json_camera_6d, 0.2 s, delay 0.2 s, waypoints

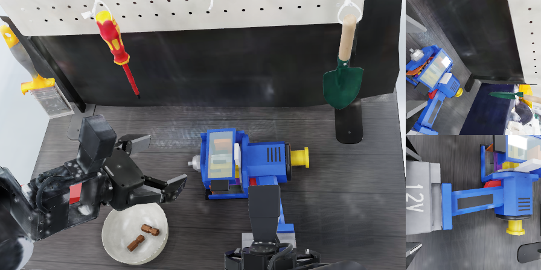R 120 204 820, 21 5 98, 98 -3 -20, 107. L -56 41 798, 76 -27 60, 61 61 -51, 95. Camera 856, -19 -51 -84
{"right": {"position": [0.120, 0.204, 0.820], "rotation": [-0.021, -0.998, 0.053, 0.978, -0.031, -0.205], "gripper": 0.107}, "left": {"position": [-0.056, 0.041, 0.798], "rotation": [0.226, -0.748, -0.624, 0.613, 0.607, -0.505], "gripper": 0.095}}

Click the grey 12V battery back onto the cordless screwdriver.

{"right": {"position": [0.105, 0.199, 0.773], "rotation": [-0.026, -0.998, 0.052, 0.980, -0.035, -0.198], "gripper": 0.106}, "left": {"position": [-0.101, 0.057, 0.784], "rotation": [0.228, -0.747, -0.625, 0.610, 0.610, -0.507], "gripper": 0.107}}
